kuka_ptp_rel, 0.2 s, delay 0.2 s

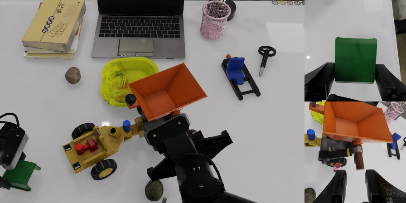R joints 55 78 -47 -64 44 71, 291 -105 166, 78 1 -62, 30 -88 36, 25. L joints 7 104 -62 -14 63 117, 281 283 48, -7 -24 -97, -97 25 1, 54. Camera 6 -37 726, 56 -1 -83, -1 -100 0

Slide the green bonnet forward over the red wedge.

R: GRIP(24.1)
L: PTP_REL {A1 -0.02, A2 0.10, A3 0.10, A4 -0.04, A5 -0.18, A6 0.03}
L: GRIP(12.9)
